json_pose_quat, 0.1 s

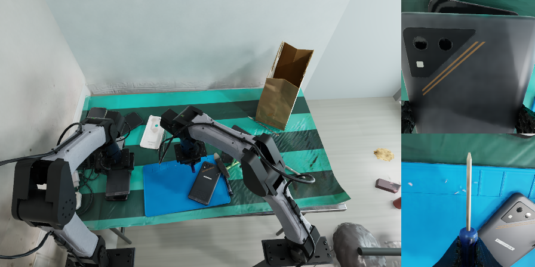R 303 13 63, -2 -3 -100, 16 -99 2, 11. L 285 274 59, -5 6 -100, 9 -99 -7, 80. Camera -109 5 864, 56 -3 -83, -6 -100 0
{"right": {"position": [0.303, 0.013, 0.063], "rotation": [0.012, 0.997, 0.078, -0.012], "gripper": 0.011}, "left": {"position": [0.285, 0.274, 0.059], "rotation": [0.032, -0.998, -0.045, 0.025], "gripper": 0.080}}

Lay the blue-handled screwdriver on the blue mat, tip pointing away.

{"right": {"position": [0.282, 0.030, 0.092], "rotation": [0.006, 0.999, 0.050, 0.014], "gripper": 0.000}, "left": {"position": [0.286, 0.278, 0.065], "rotation": [0.006, -1.000, 0.013, 0.013], "gripper": 0.063}}
